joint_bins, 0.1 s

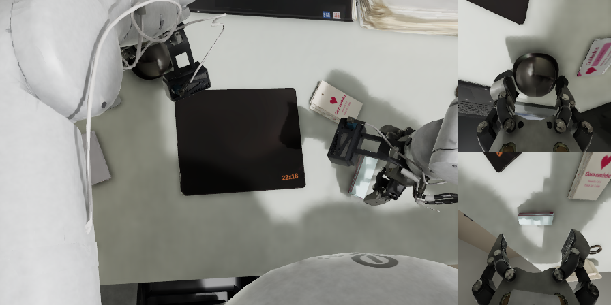R joints -49 -26 27 -124 -36 -7 83, 259 -239 64, -1 0 -100, 91 -41 -1, 115. L joints -7 -85 56 -58 90 -36 24, 477 144 15, 0 0 -100, -42 91 0, 78. Camera 152 198 873, 16 -21 -96, -4 -98 21

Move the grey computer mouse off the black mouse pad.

128 128 128 128 128 128 128 242 128 128 128 128 128 128 128 80
